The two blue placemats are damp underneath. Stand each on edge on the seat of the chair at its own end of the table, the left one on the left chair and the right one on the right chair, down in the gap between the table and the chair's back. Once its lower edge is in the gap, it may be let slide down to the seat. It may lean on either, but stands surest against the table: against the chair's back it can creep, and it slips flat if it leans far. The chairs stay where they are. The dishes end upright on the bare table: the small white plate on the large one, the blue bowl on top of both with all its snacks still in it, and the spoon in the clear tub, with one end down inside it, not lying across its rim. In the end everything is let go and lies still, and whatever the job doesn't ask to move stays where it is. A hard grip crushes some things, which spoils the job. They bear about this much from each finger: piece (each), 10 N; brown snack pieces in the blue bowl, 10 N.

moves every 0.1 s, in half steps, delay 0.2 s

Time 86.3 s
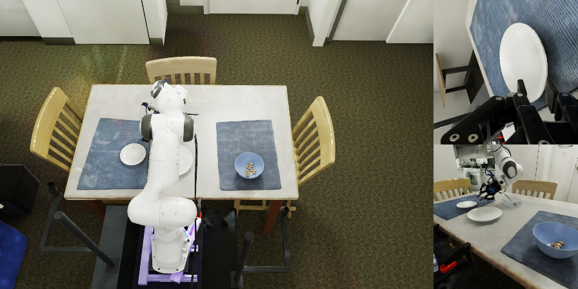C557 R401876498439551440537586535026e448770444

R490524498
R490526498506502498500
R490526498506502498500
R492522497507502499500
R495524497
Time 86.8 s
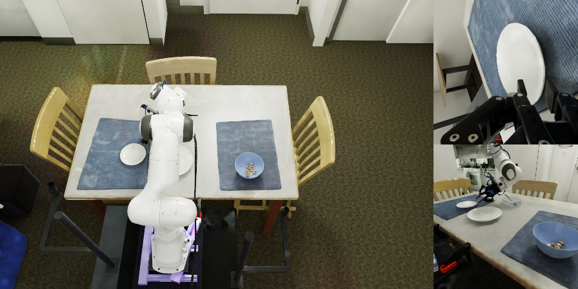C557 R399880497439552440538586535026e448772445

R496524495
R499522496
R499522496
R497522497
R499524498
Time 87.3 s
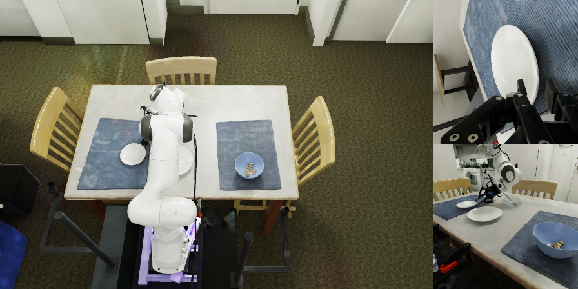C557 R399882497439552440539586535026e448773445

R499524498
R497526500506498500500
R498526501507498502500
R498526504507498502500
R498528504507498502500
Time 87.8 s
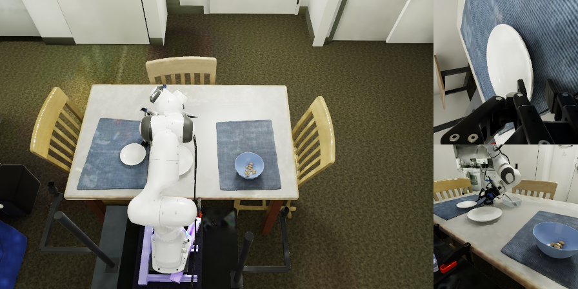C557 R399885496439551440539586534026e448774445

R500532503507498502500
R500500500500500500500
hold
hold
hold
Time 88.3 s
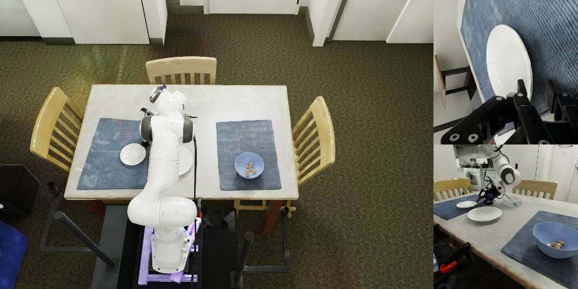C557 R398885497439551440538586534026e447774446

R496500495
R493498492
R488498486
R486498481
R483500478
R486500475
R487498476
R489498475
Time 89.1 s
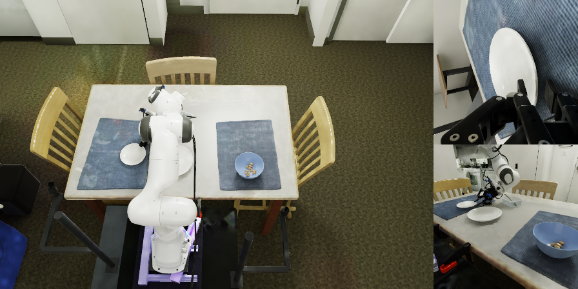C557 R396885495439550439537587533026e446774446

R490498477
R493498480
R497498484505502496500
R499498487505502496500
R501498489
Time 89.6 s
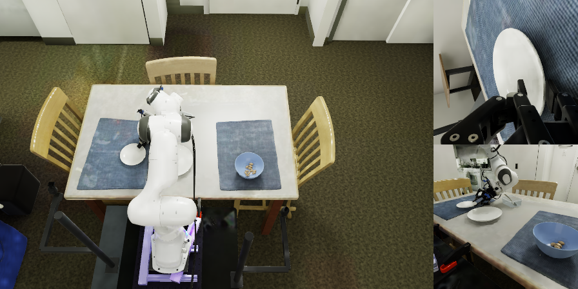C557 R394885493439549438537587532026e446773445

R501498489
R501498489
R499498487
R501498486
R499500487
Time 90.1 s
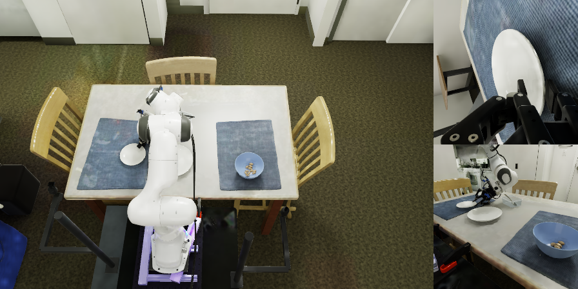C557 R394885494439551440539586533026e445772445

R501500492
R502500496
hold
hold
hold
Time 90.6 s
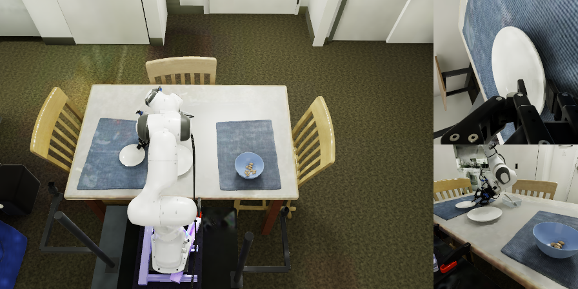C557 R394885492439552440540586533026e445770444

hold
R500500503501500502474
R500500503501500502474
R501500502500500500477
R501500502500500500486
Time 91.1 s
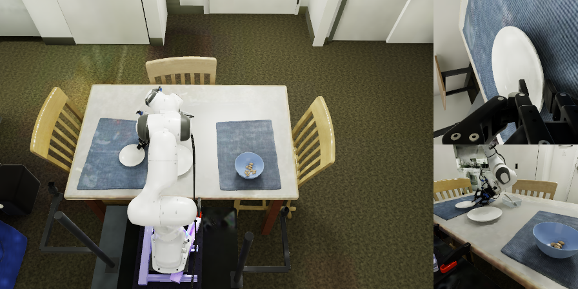C557 R394884492439552440539586534013e445770444

R501500502500500500494
R500498500500500500495
R507464499500500500495
R517430498
R559414489500506500495
R597408474498510501495
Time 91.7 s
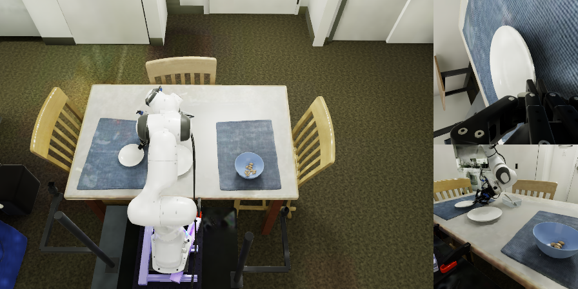C557 R394883493439552440539585535005e446767443

R633428461498516501495
R649450452498518504495
R651470446498518504495
R647480444498516504495
R640486445498516504495
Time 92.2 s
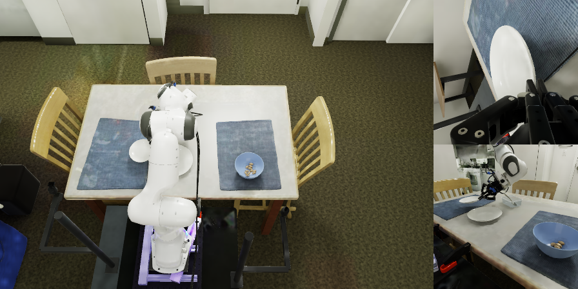C557 R417873490434554447543584533005e453757438

R636486449498514504495
R625488455500512503495
R616490457500510503495
R595496463498508501495
R576502466498504501495
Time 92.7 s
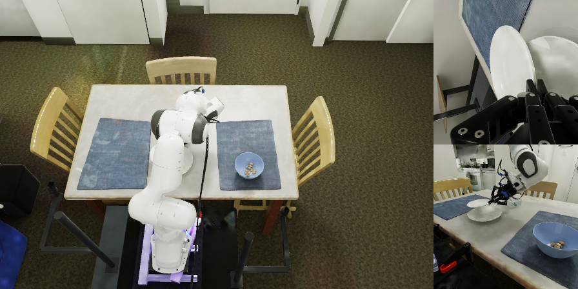C557 R446873483427553458545585528005e464753433

R547506472
R524510479496498501495
R508508482496496501495
R503508485496494501495
R502506487496494501495
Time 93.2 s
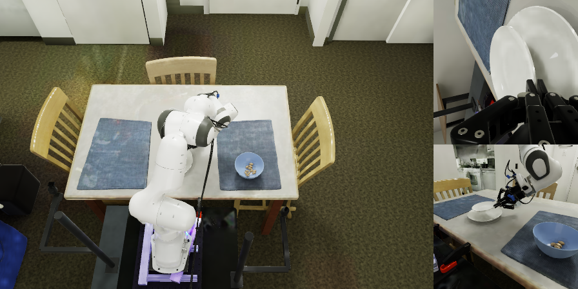C557 R454874481425553461546585527005e468753432

R502506490497494500495
R502504490497494500495
R502504490497494500495
R502504490497494500495
R502502493
hold
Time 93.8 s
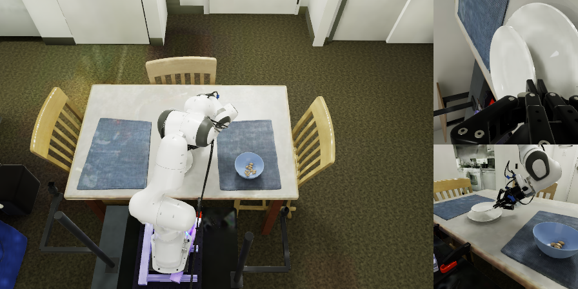C557 R454875480425553460546585527005e468753432

hold
R503498503
R504498505
R504498505
R503500503
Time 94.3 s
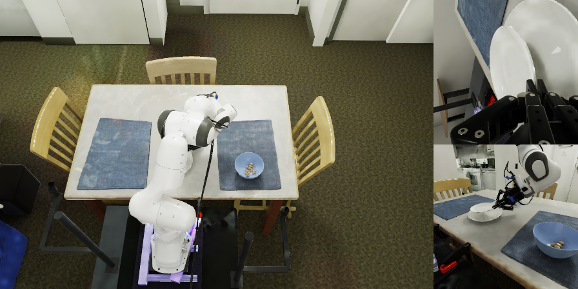C557 R454875479426553458545585527005e468754432

hold
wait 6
R497522503
R494544505
R494552505
R495552507
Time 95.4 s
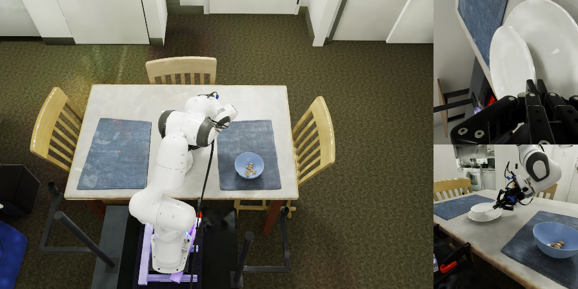C557 R454877479426552458545585527005e468756433

R499542508
R501530510
R501520513
R499514511
R499510511
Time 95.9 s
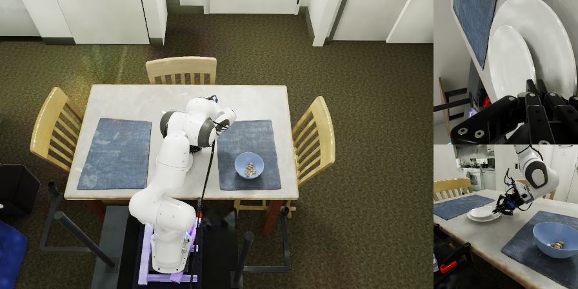C557 R454882479426551457544586526005e469759435

R499510508
R499508508
R498510507
R498508507
R495504504
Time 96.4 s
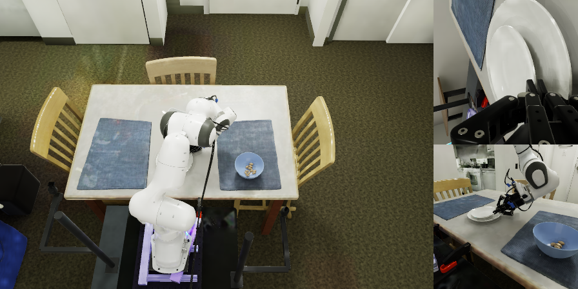C557 R454883480426552457545585527005e469760436

R497502503
R496500501
R496500501
hold
hold
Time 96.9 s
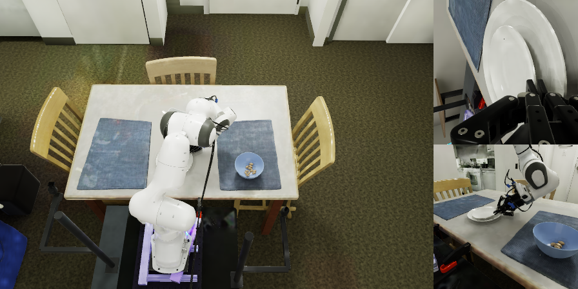C557 R454884480426553458545585527005e469760436

hold
hold
hold
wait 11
R500496500500500500514
R500496500500500500509
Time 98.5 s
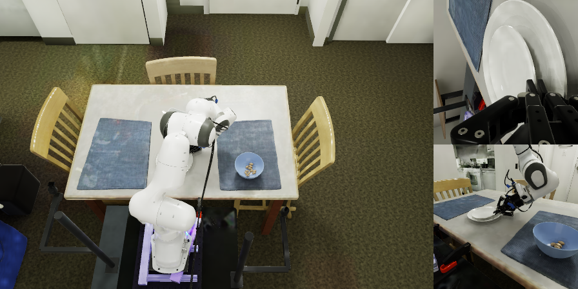C557 R454884480426553459545585527005e469760436

R500496500500500500508
R499500496
R518486506
R538470520
R558436527
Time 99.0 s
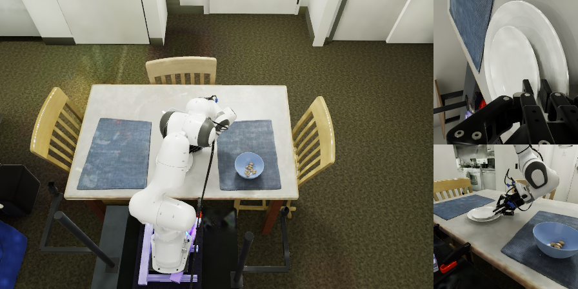C557 R454883480426553459545585527014e469759435

R572406531502496499500
R588380522506486495500
R601366510509478489500
R626388499520462483500
R648414493529450478500
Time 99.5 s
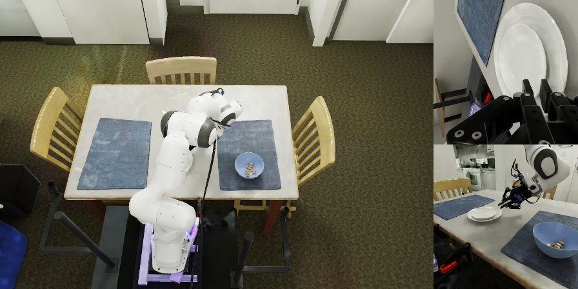C557 R465868484427555459545583532014e470755432

R667452491534440476500
R677476490536436474500
R682496493537432473500
R686506495539432472500
R685506496540432470500
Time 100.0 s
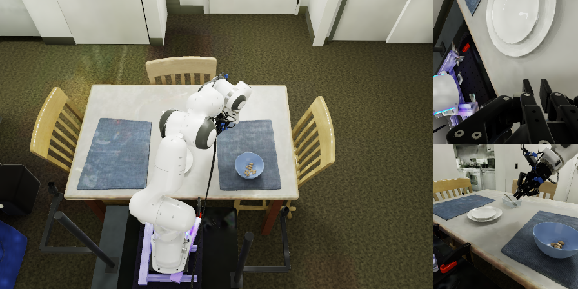C557 R496857482456576453538564567014e470747426

R682502496542432472500
R666498493537436473500
R651496488534440476500
R624494488527450479500
R601496489524458482500
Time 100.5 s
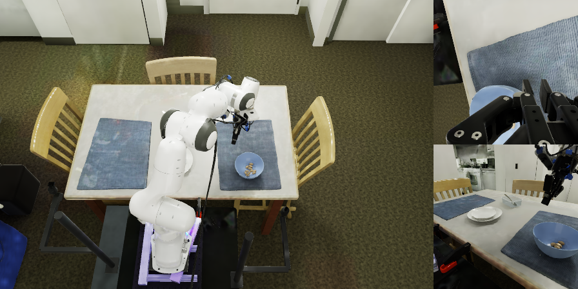C557 R527858483486592464515538591014e471743422

R574496491517468486500
R553496494512476490500
R533496495506484492500
R521496497502490493500
R516496500500492494500
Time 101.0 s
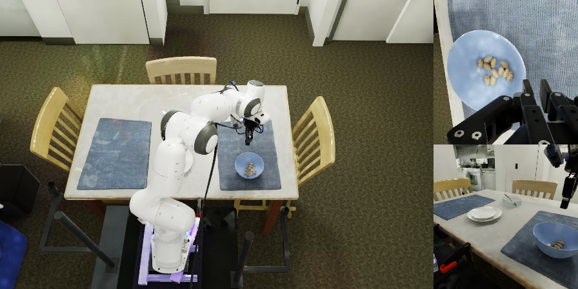C557 R538858482496596472503528596014e472740419

R516496500500494494500
R516496500500494494500
R516496500498496494500
R511498501
R507498502
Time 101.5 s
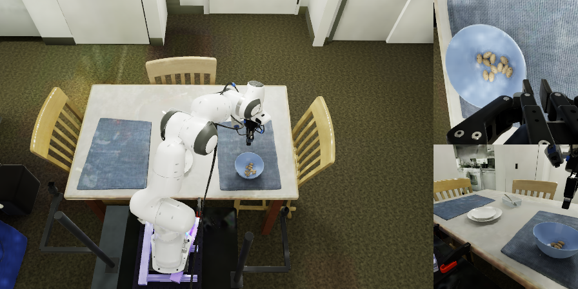C557 R539857481498596472501528596014e472740418

R504500505
R503500503
R503500503
hold
R501500504
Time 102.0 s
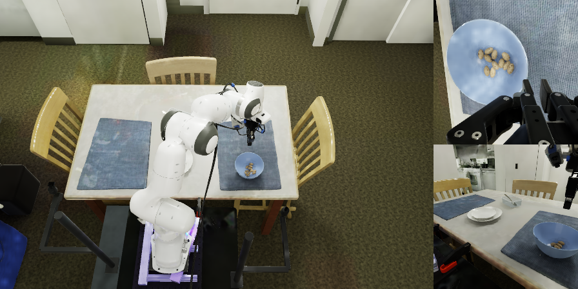C557 R540857481499596472499528596014e472740418

R501500504
hold
hold
hold
hold
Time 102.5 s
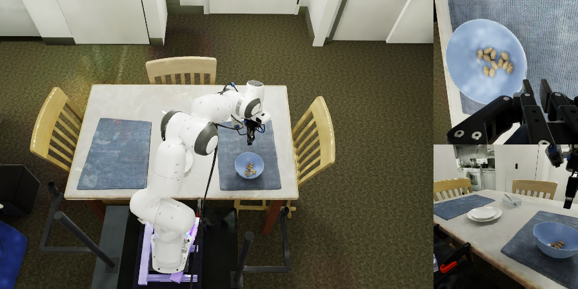C557 R540857482499596472500528596014e472740418

hold
R501530492500500500520
R500560484500500500520
R500584476500500500517
R499598472500500500508
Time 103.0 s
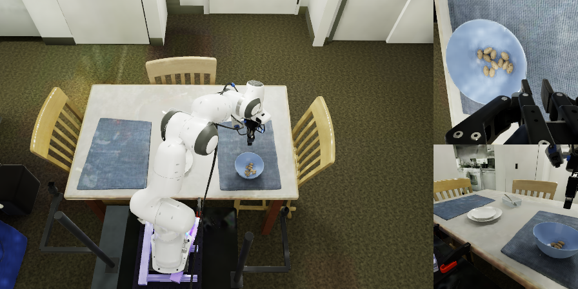C557 R540859481499596472501528596026e473741419

R498590473
R496574477
R496554483
R495540488
R495526491
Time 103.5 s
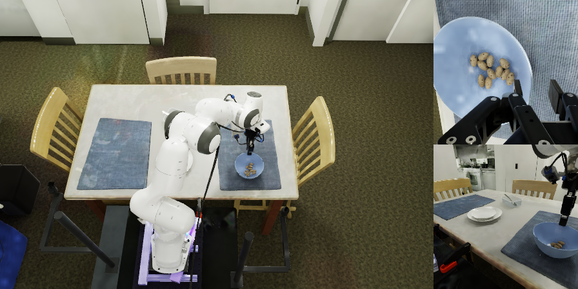C557 R540874477500595470500530595034e475745422

R495520494
R496514495
R495510497
R495508497
R495506497
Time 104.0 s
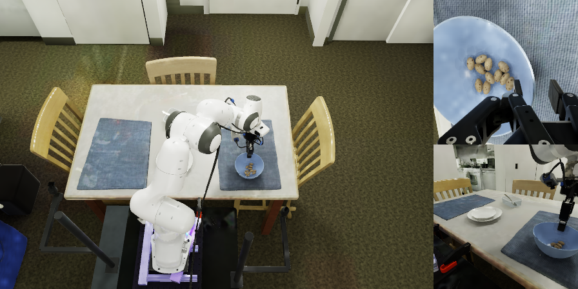C557 R540877476500595470500530595034e475746423

R495506497
R495506497
R495506497
R495504497
R494500500
R496498501
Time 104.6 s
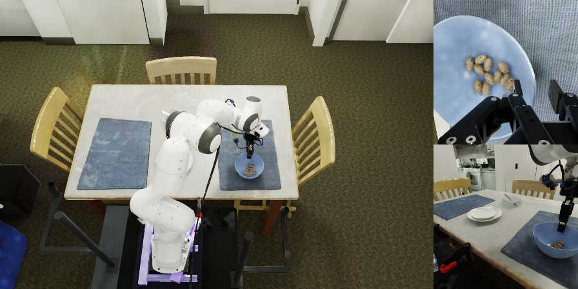C557 R540878476500596471501529596034e475746423

R497496500
R497494500
R499494498
R499494498
R499496498
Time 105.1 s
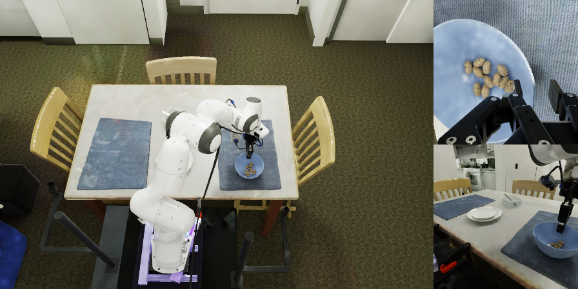C557 R540878476500596472501528596034e475746422

hold
hold
hold
hold
hold
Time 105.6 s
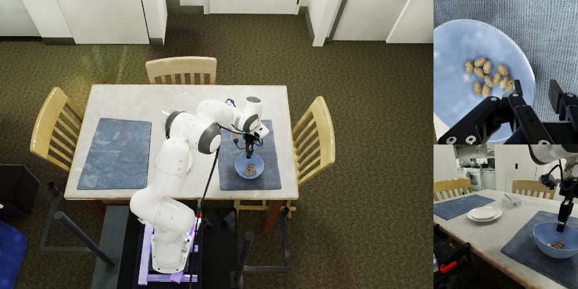C557 R540878476499596472501528596034e475745422

R500500500500500500466
R500500500500500500466
R500498500500500500469
R500498500500500500478
R500498500500500500488
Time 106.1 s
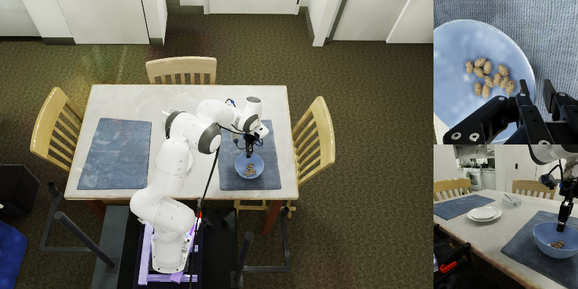C557 R540878476499596472500528596012e475745422

R500498500500500500495
R493466501500500500495
R483432502500500500495
R446418507
R409416511
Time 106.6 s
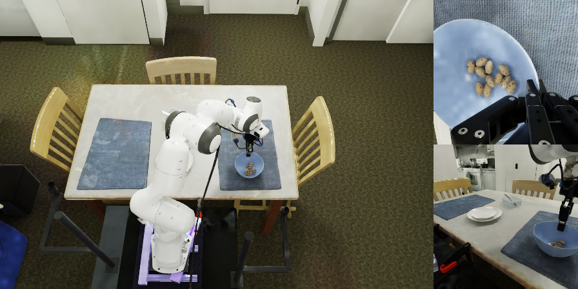C557 R539874477499596473500527596005e473742420

R377438511
R360462510
R356482508
R358494507496504498495
R363498507497504497495
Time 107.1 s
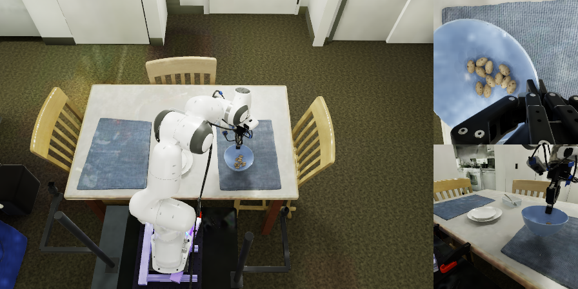C557 R520865481499596473498527596005e465736416

R369498511499506496495
R370498515499506496495
R370498518500506494495
R370500521500506494495
R370500521502506496495
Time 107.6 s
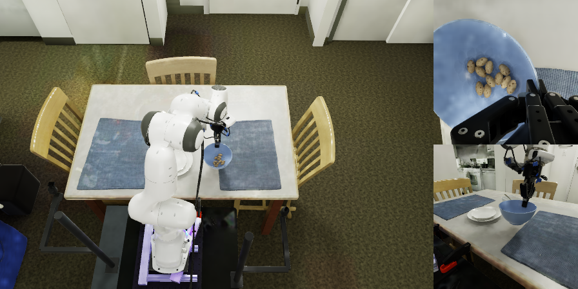C557 R491865483498596471497529596005e456731413

R370500521502506496495
R371500522502506496495
R371500522502506496495
R372500524502508496495
R379500523502508496495
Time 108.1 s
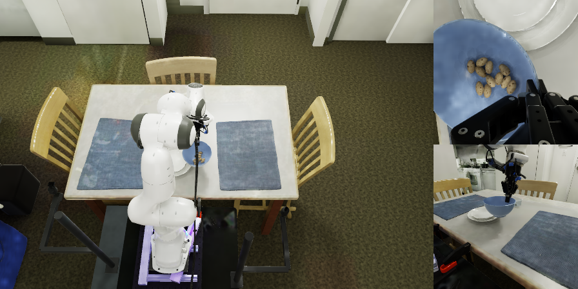C557 R468865486499596471497529596005e450730412

R389500522502508496495
R409500520502506496495
R425500520502506496495
R449500520503506497495
R465500520502508499495
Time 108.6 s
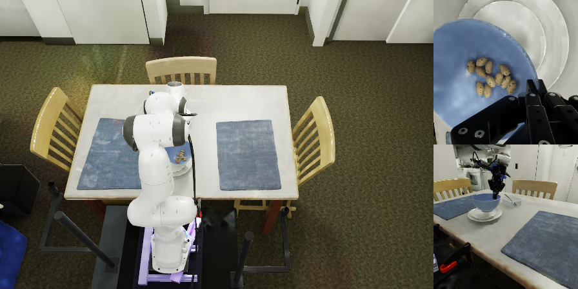C557 R446866489500596471497529596005e444730413

R482500519502508499495
R492500518500508497495
R496500517502506496495
R496500517502506496495
R496500517500506497495
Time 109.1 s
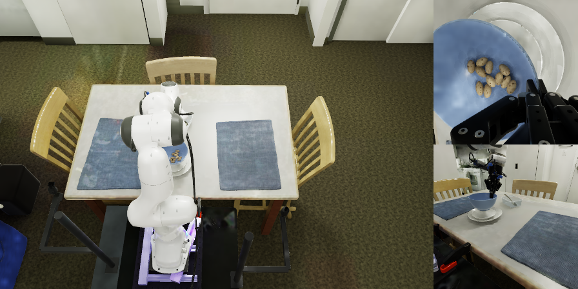C557 R443866489499596472497528596005e443730413

R496500517500506497495
R497502515
R498504510
R500506506
R501506502
R503504500
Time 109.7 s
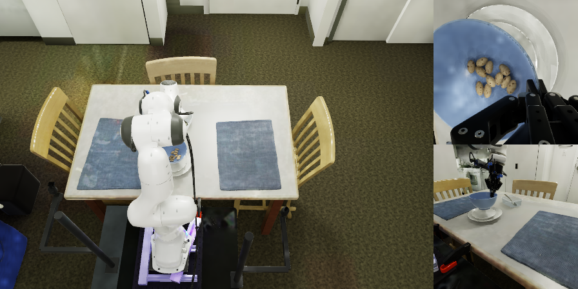C557 R442865491499596473500527596005e443730413

hold
hold
R503496497
R503496497
hold
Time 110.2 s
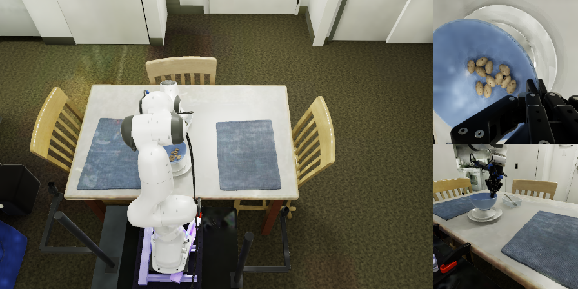C557 R442866491499596472500528596005e443731414

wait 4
R499522493
R496544490
R496552490
R495554494
R495544497
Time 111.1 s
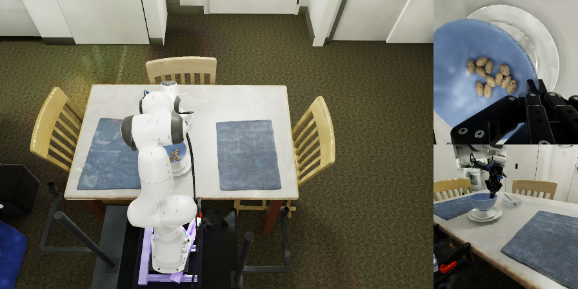C557 R442869490499595470500530595005e443732416

R494532500
R494522502
R494516502
R494512502
R494512502
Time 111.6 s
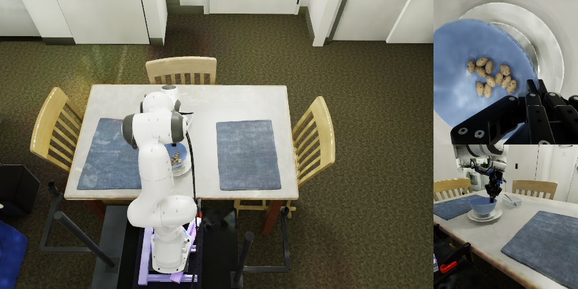C557 R442873489499595470500530595005e443734418

R494510502
R494510502
R496510501
R497508497
R499504498
hold
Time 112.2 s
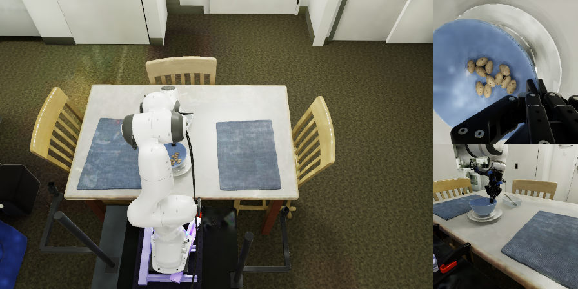C557 R442874490500596471500529596005e443734418

hold
hold
R500498500500500500531
R500498500500500500531
R500496500500500500529
